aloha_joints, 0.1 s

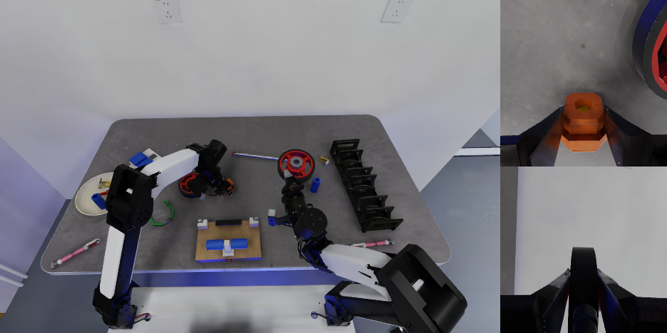R joints 35 70 14 65 22 -102, 325 -168 235, 97 19 13, -15 10 98, 24. L joints -29 127 102 -50 3 -161, 418 51 43, 16 -18 -97, 76 66 1, 38. Camera -126 -53 815, 64 -1 -76, -1 -100 0
[-0.508, 2.223, 1.772, -0.872, 0.060, -2.807, 0.43, 0.607, 1.213, 0.241, 1.135, 0.382, -1.775, 0.27]

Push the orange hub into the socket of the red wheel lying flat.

[-0.533, 2.204, 1.812, -0.937, -0.018, -2.725, 0.00, 0.610, 1.205, 0.240, 1.140, 0.375, -1.775, 0.00]
